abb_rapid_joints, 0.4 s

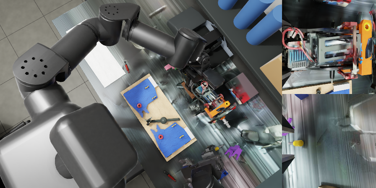R joints -106 -45 165 -118 49 31 34, 399 -297 54, 52 -6 -85, 12 99 0, 39. L joints -68 27 -79 -87 20 50 -52, 491 10 139, 1 -41 -91, -100 -1 0, 76. Camera 157 -29 1026, 10 16 -98, 84 -55 0
T_ROB_R: MoveAbsJ [-105.8,-45.1,165.1,-118.4,48.8,30.6,33.7], vmax, fine, tool0;
T_ROB_R: g_MoveTo 39.2;
T_ROB_L: MoveAbsJ [-67.9,26.5,-79.5,-86.8,20.4,49.8,-51.8], vmax, fine, tool0;
T_ROB_L: g_MoveTo 76.1;

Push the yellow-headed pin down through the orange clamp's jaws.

T_ROB_R: MoveAbsJ [-99.3,-44.7,159.5,-111.0,48.6,27.5,32.2], vmax, fine, tool0;
T_ROB_R: g_MoveTo 40.2;
T_ROB_L: g_MoveTo 34.7;
